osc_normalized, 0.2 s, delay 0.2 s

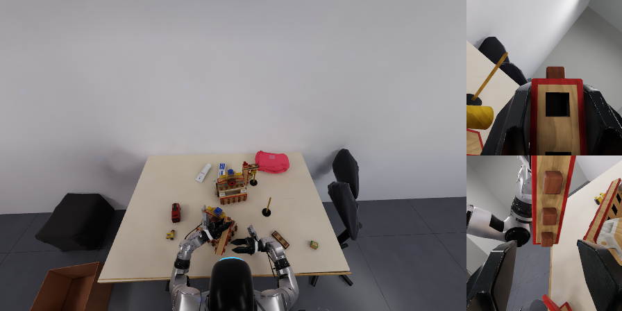R 223 -10 122, -10 99 12, 78 15 -61, 48. L 297 14 213, 44 -86 26, -76 -20 62, 31. Camera -61 -8 1004, 70 1 -72, 2 -100 1

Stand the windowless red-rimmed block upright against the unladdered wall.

[-0.004, 0.000, -0.006, -0.005, 0.000, 0.001, -0.16, 0.002, -0.002, 0.000, -0.005, -0.005, -0.006, 1.00]
